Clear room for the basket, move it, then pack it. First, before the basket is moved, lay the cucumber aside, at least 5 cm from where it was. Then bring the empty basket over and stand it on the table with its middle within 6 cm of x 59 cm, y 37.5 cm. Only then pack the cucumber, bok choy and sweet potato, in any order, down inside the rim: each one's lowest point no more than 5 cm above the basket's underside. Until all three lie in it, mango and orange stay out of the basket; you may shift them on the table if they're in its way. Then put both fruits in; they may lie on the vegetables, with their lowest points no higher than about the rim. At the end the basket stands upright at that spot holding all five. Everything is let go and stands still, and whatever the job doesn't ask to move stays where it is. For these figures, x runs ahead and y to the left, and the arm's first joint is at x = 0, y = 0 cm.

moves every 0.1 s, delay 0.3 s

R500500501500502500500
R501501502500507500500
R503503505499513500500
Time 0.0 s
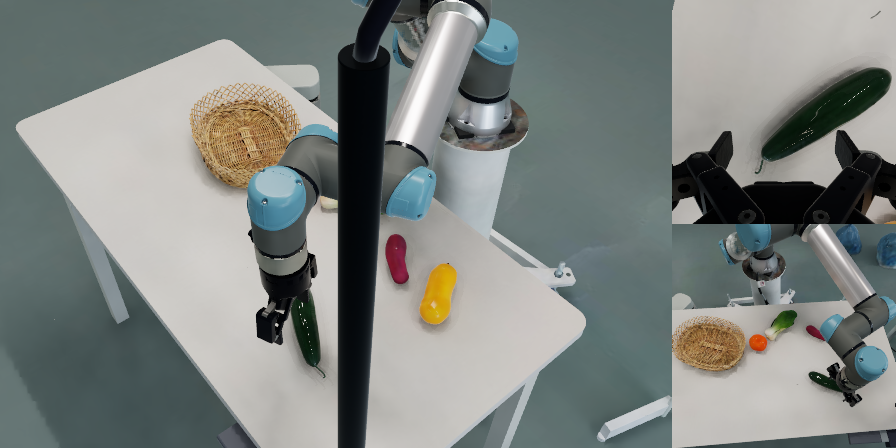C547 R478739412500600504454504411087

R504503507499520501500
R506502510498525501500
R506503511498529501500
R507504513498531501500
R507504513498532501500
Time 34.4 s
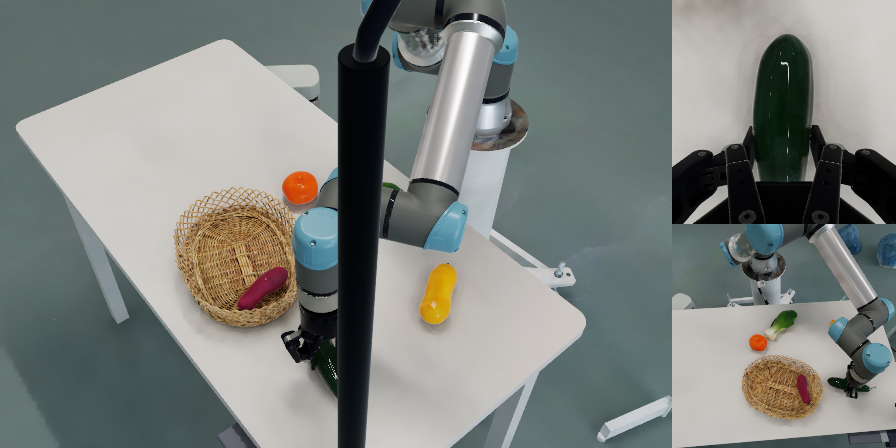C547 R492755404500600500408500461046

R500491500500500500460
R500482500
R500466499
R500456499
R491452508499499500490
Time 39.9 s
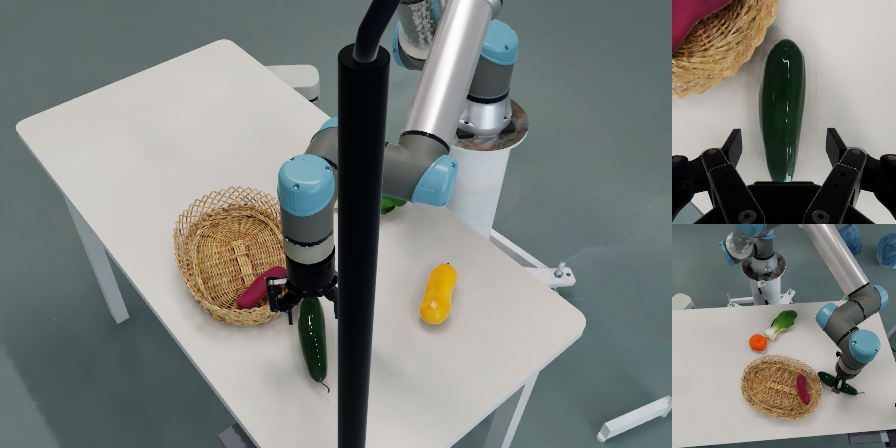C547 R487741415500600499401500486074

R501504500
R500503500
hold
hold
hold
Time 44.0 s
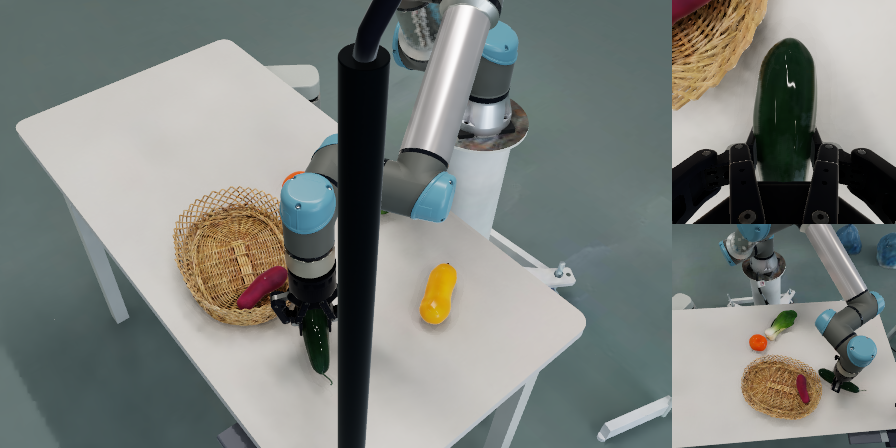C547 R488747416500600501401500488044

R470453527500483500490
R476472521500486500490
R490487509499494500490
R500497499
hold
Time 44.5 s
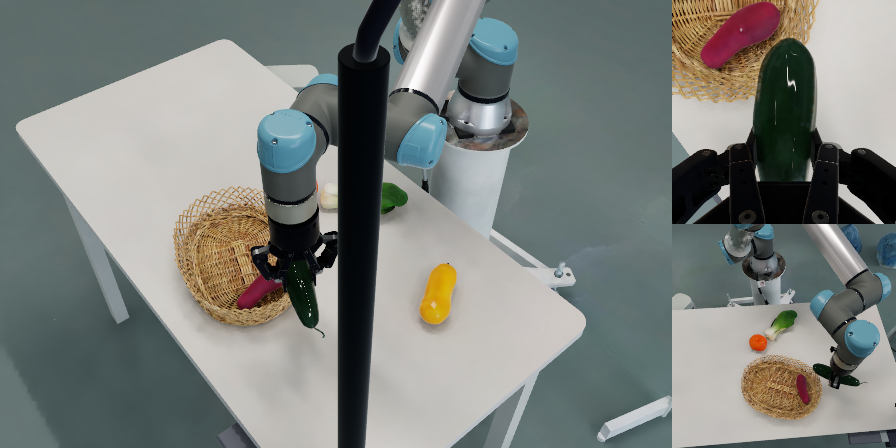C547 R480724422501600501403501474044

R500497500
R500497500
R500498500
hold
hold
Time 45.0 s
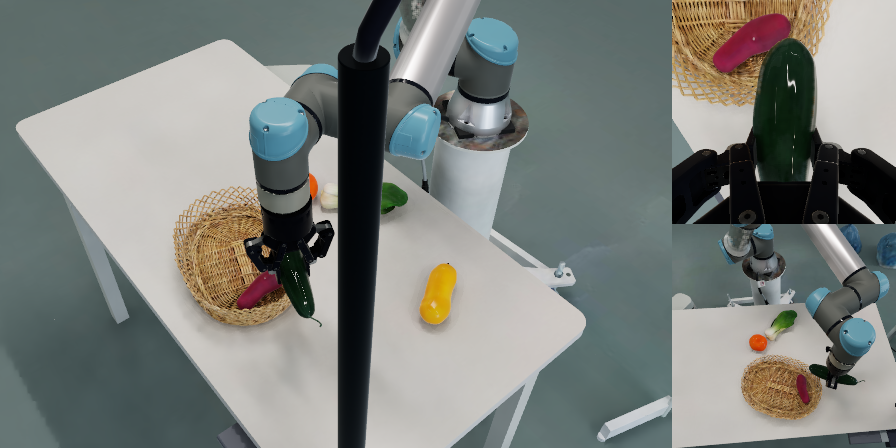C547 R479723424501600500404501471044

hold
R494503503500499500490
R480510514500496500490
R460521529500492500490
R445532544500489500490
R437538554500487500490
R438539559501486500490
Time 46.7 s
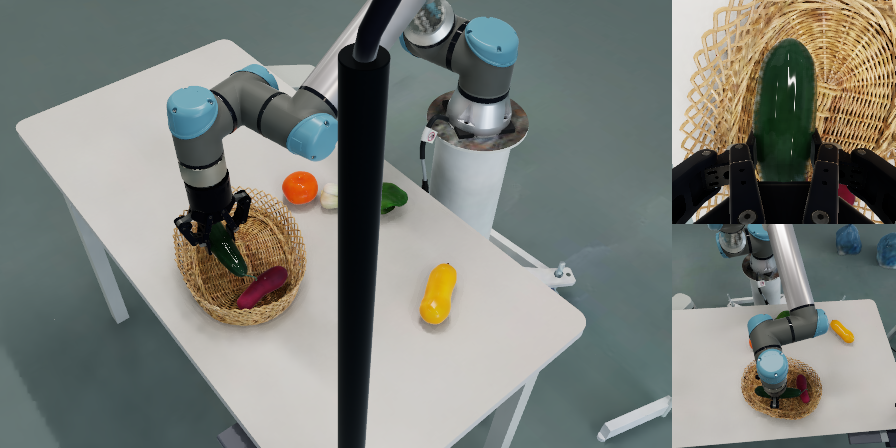C547 R444742457501600500415501447044

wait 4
R500503500
R500507500
R500509500
R500510501
R500508501
R500508500499500501490
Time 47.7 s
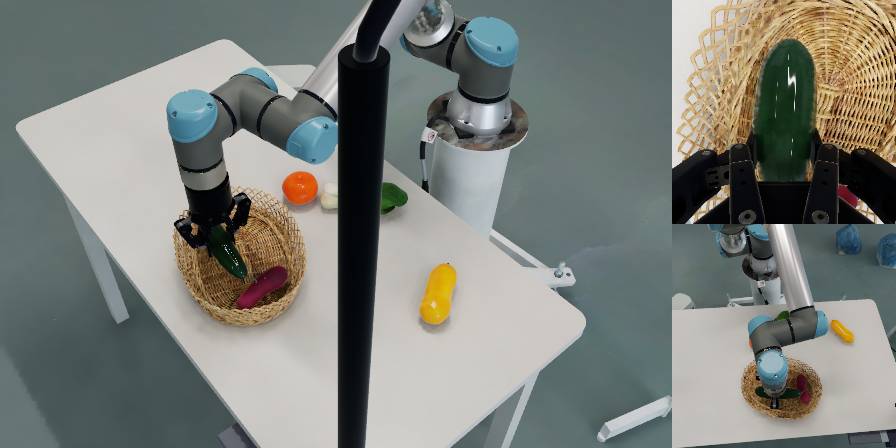C547 R444743457501600500415501447044

R500506500
R501506501
R500504501
R500505501
R500504500
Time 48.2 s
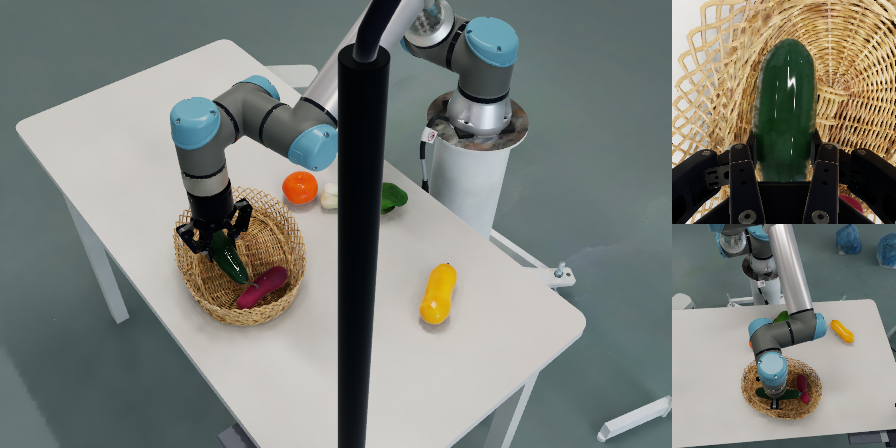C547 R444747457500600500415500447044

R500504500
R500504500
R500504500
R500503500
R500504501
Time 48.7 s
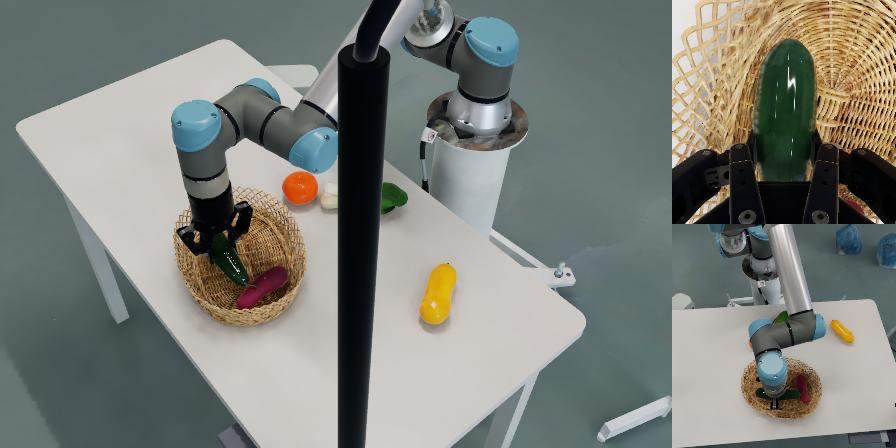C547 R444748457500600499415500447044

R500504501
R500504501
R500503501
R501504501
R501504501
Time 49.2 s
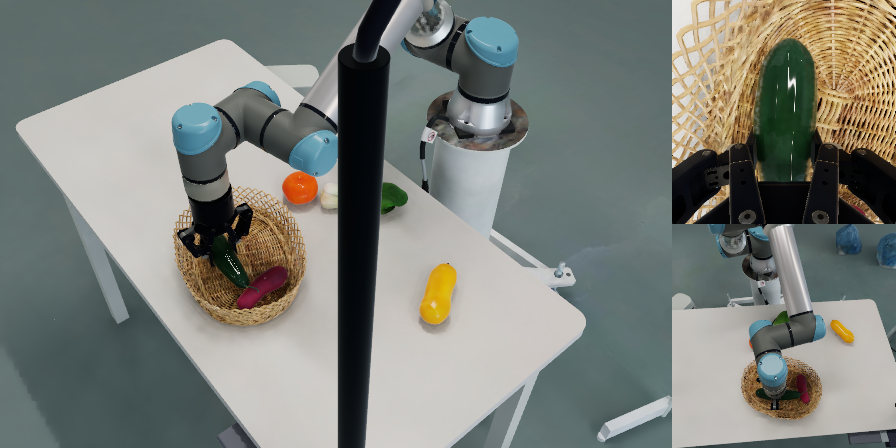C547 R444750457500600499415500447044

R500504501
R500504500
R500503500
R500502500
hold
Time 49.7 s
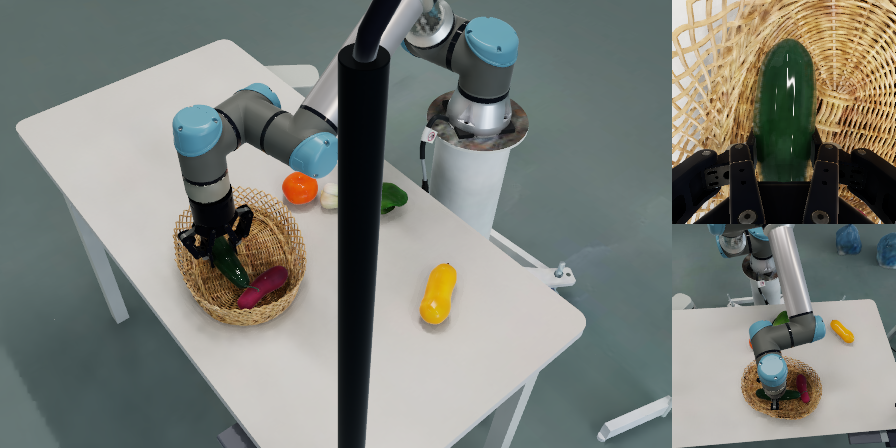C547 R444751457500600499415500447044

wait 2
R500501501500500500531
R500501501500500500531
R501491501500500500531
R500481500500500500524
R502465502500499500511
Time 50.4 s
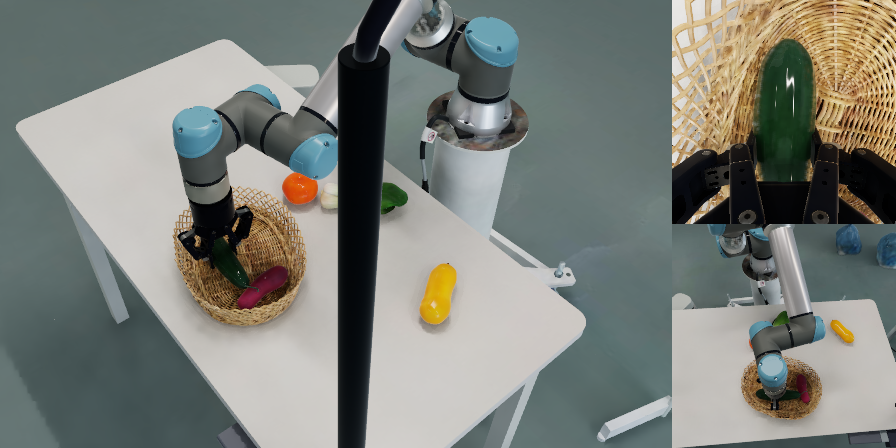C547 R444751457500600499415500447047

R503455502500498500500
R515453512500491500500
R525456519499484500500
R534461526499480500500
R535462526500480500500
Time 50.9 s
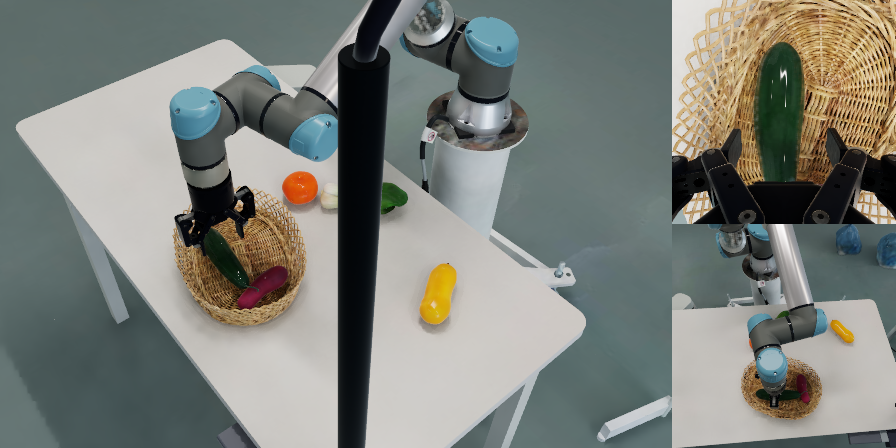C547 R445740458501600500417501445074

R536464527500481501500
R536463528500481501500
R522476518500488500500
R509488507500495500500
hold
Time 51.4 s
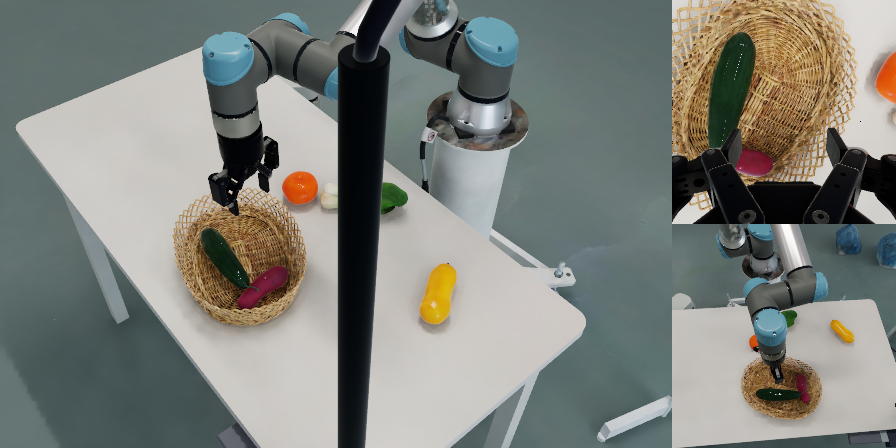C547 R460724469500600500436500423074

hold
hold
hold
hold
hold
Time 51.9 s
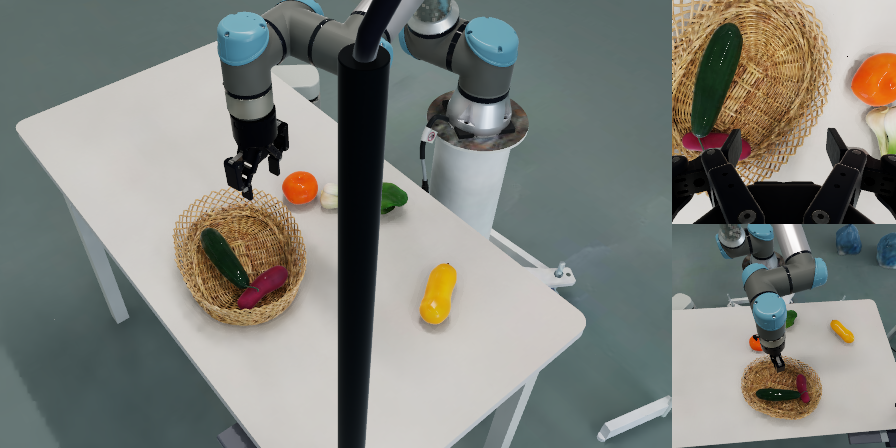C547 R463719472500600500442500419074

R504502502500498500500
R516510508500494500500
R531522517500488500500
R545532527500483500500
R554539536500480500500
R559541543500479500500
R558541547500479500500
R552537546500481500500
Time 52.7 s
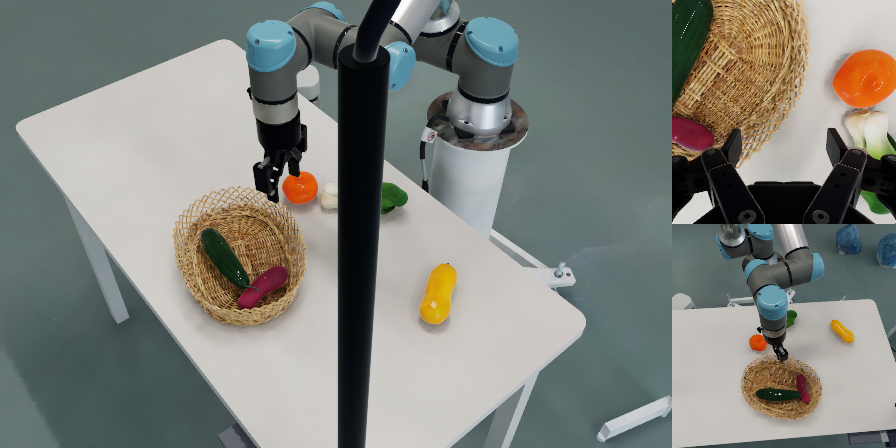C547 R476728479500600500456500410074

R541530539500484500500
R527520526500490500500
R512509512500495500500
R503502503
hold
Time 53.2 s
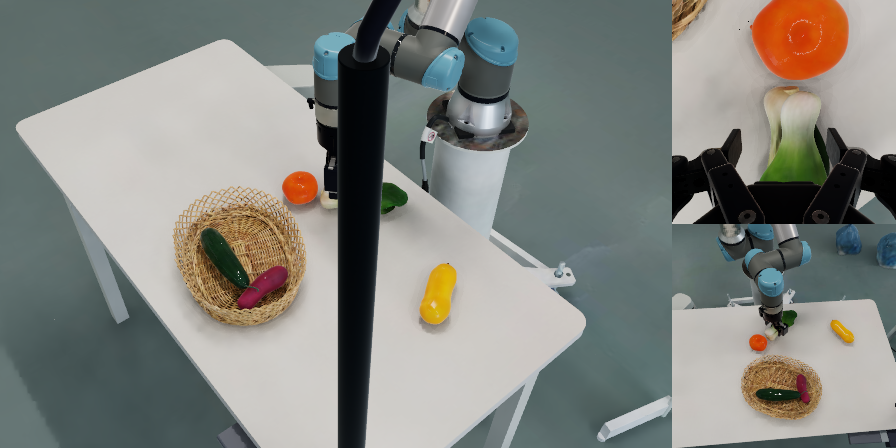C547 R499744498500600500484500401074

hold
hold
R500504500500500500506
R500507500500500500506
R500510500500500500506
R500509500
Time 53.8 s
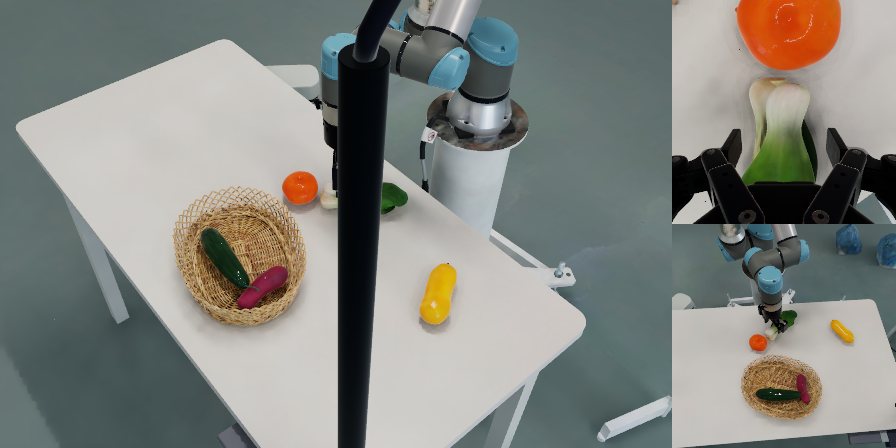C547 R501746500500600500486500401074

R500509500
R500508500
R500507501
R500506501
R500505500
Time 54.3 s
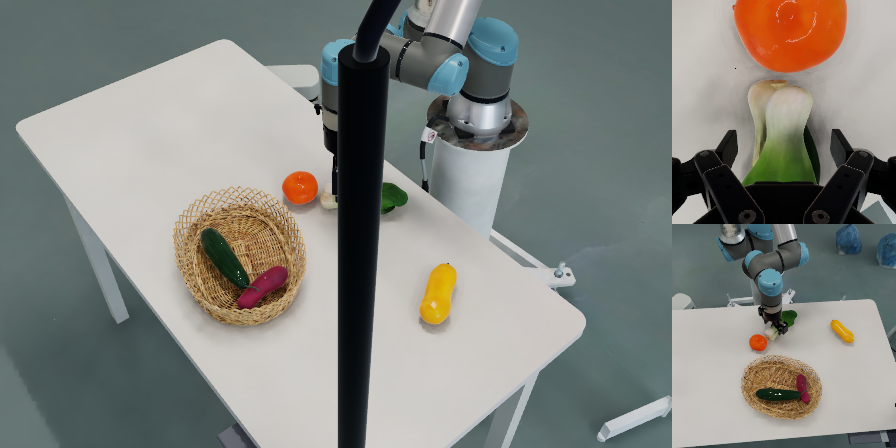C547 R501749500500600500486500401080

R500506500
R501505500
R501505501
R500504500
R500505500
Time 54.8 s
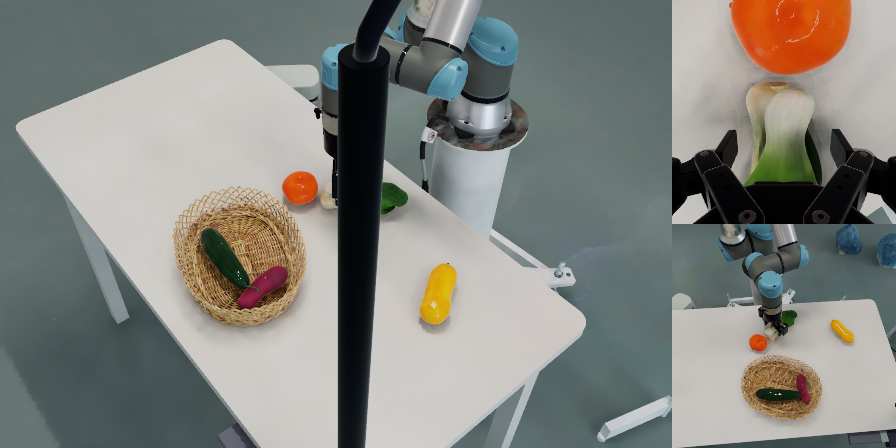C547 R501751500500600500486500401080

R500504500
R500504500
R500504501
R500505501
R500504501
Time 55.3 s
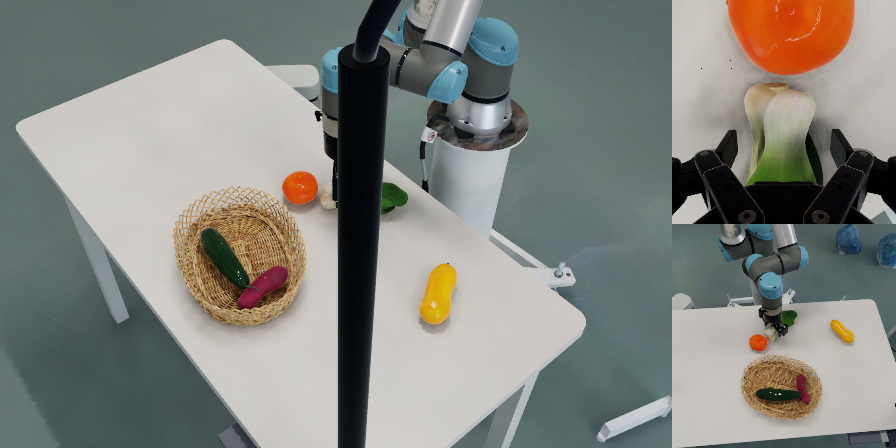C547 R501752500500600500486500401080

R500504500
R500504500
R500504500
R500504501
R500503501
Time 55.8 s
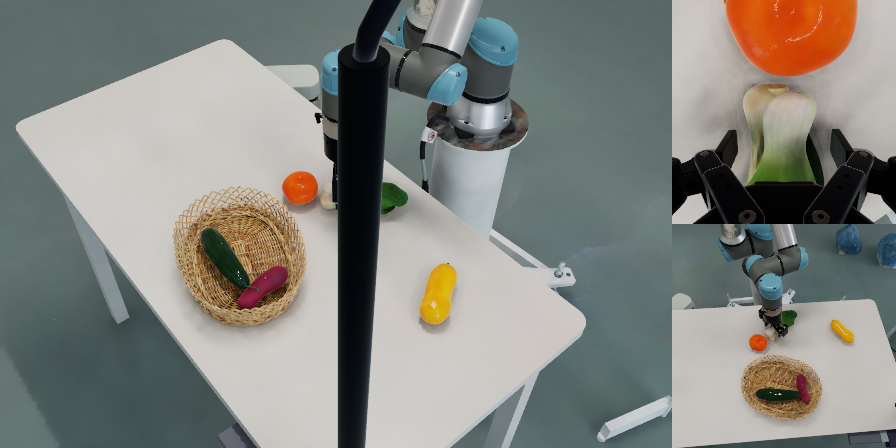C547 R501754500500600500486500401080

R501502501
hold
hold
hold
hold
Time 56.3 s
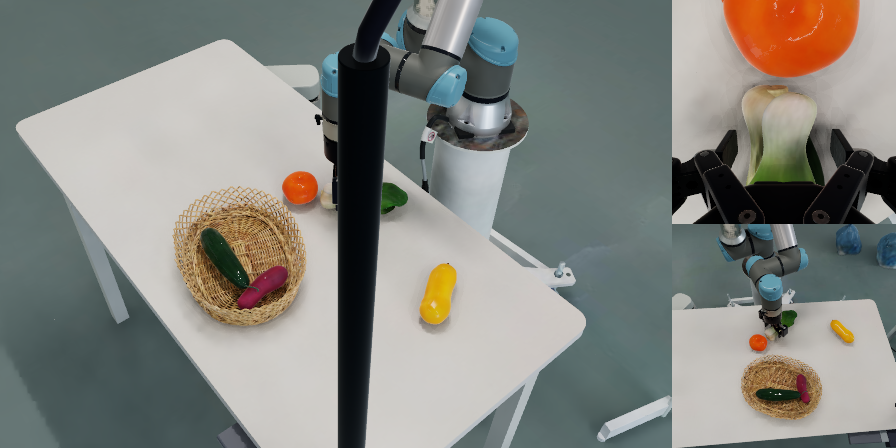C547 R501755500500600500486500401080

R500501500500500500460
R500500500500500500460
R500500500500500500460
R500500500500500500460
R500500500500500500460
R500499500500500500460
R500490500500500500460
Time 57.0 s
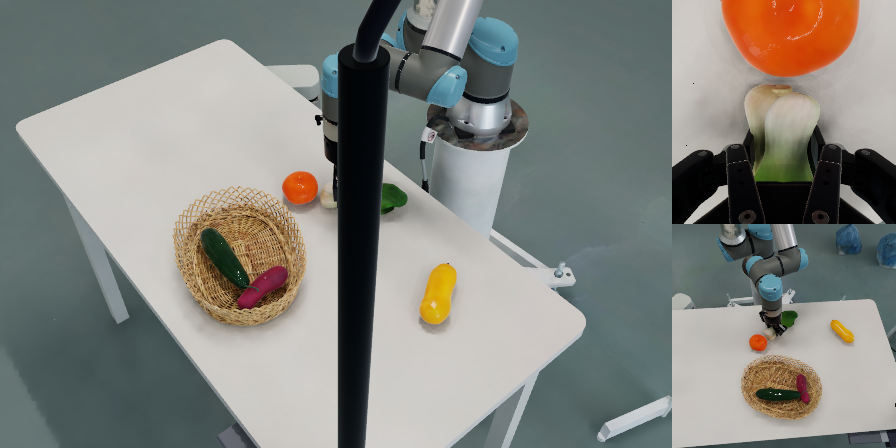C547 R501755500500600500486500401048

R500481500
R494468496500503500490
R488462494500506500490
R476459488499511500490
R469461486499513500490
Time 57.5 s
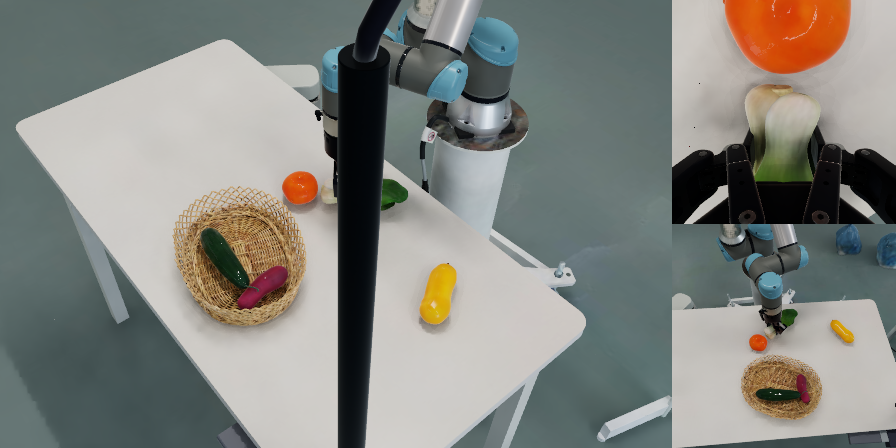C547 R501751501500600501486501401048

R463462483500514500490
R463463483500513500490
R463464483500514500490
R463464483500514500490
R477478490500509500490
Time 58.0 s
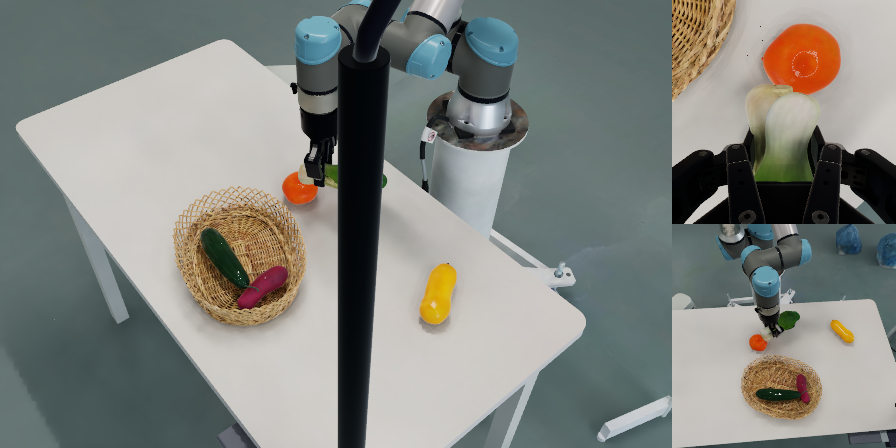C547 R489733495501600500469500405048

R490490496500503500490
hold
hold
hold
hold
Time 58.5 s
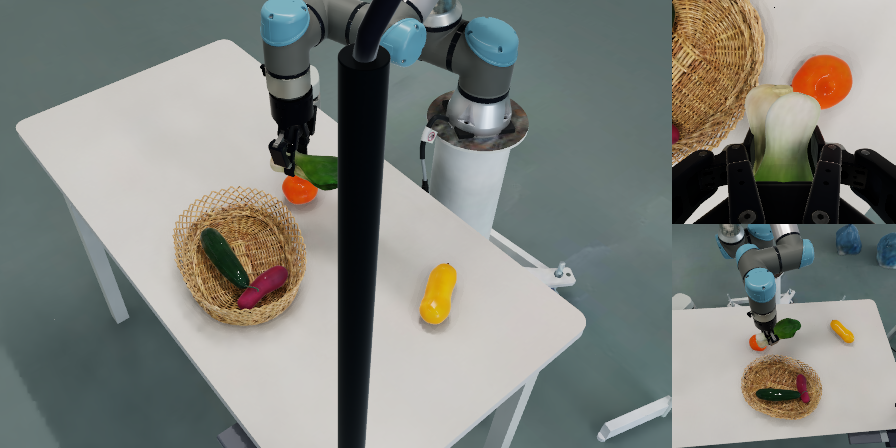C547 R478723490501600500456500410048

R491502495500504501490
R471510483500512501490
R446523471500521500490
R431535467500527500490
R433539472500526500490
R452531482500519500490
R477517492500509500490
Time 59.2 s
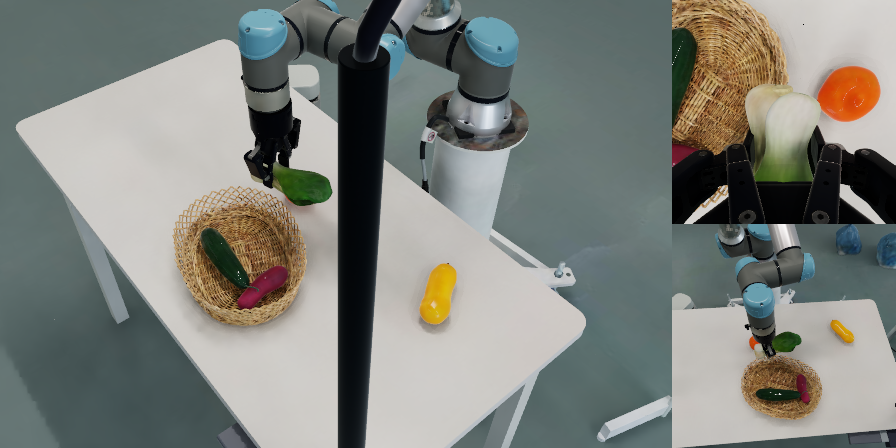C547 R466727483500600500441500419048

R495506498
hold
hold
hold
R500505500
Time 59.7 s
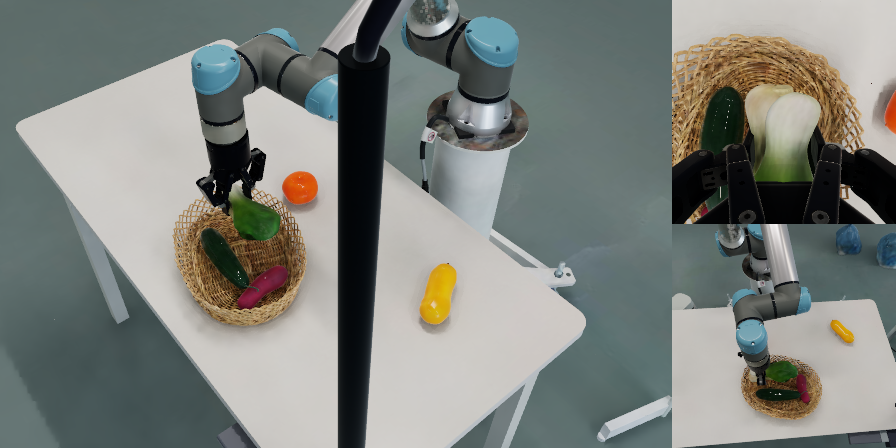C547 R450737477500600500426500433048

R500509500
R500512500
R500512500
R500512500
R500508500
R500508501
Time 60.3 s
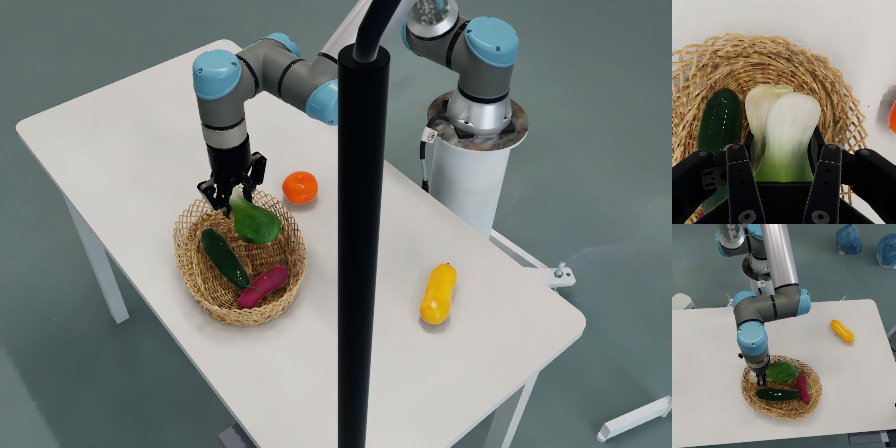C547 R450739477500600500426500433048

R500509501
R500511501
R500510500
R500509500
R500509500
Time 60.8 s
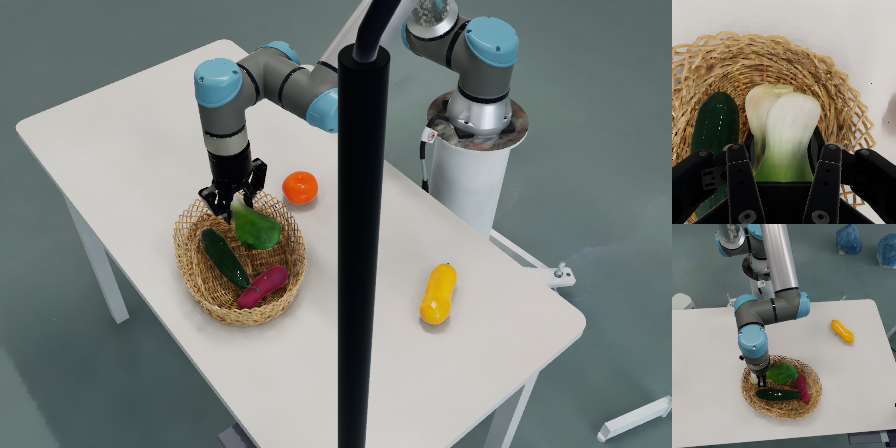C547 R450743477500600500426500433048

R500507501
R500506501
R500506501
R500506500
R500506500501500499490
